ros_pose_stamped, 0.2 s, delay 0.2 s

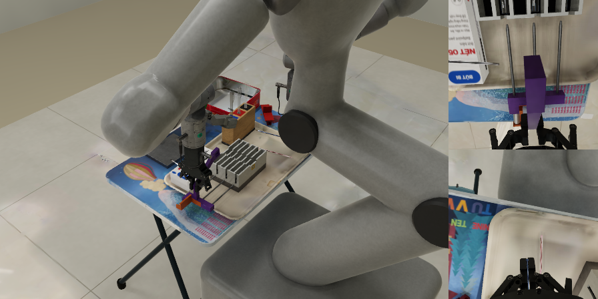R 153 -159 54, 0 0 -100, -27 96 0, 1. L 200 205 81, -1 3 -100, -100 -7 0, 10. Camera -432 811 860, 53 -60 -61, -75 -66 0
right_pose: {position: {x: 0.1529, y: -0.1588, z: 0.0536}, orientation: {x: -0.136, y: 0.991, z: 0.002, w: 0.001}}
right_gripper: {position: 0.0014}
left_pose: {position: {x: 0.2001, y: 0.2055, z: 0.0814}, orientation: {x: -0.732, y: 0.681, z: 0.013, w: 0.010}}
left_gripper: {position: 0.0100}

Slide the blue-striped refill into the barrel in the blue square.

right_pose: {position: {x: 0.1534, y: -0.1589, z: 0.0538}, orientation: {x: -0.136, y: 0.991, z: 0.002, w: 0.001}}
right_gripper: {position: 0.0000}
left_pose: {position: {x: 0.2010, y: 0.1853, z: 0.0823}, orientation: {x: -0.732, y: 0.681, z: 0.012, w: 0.008}}
left_gripper: {position: 0.0000}
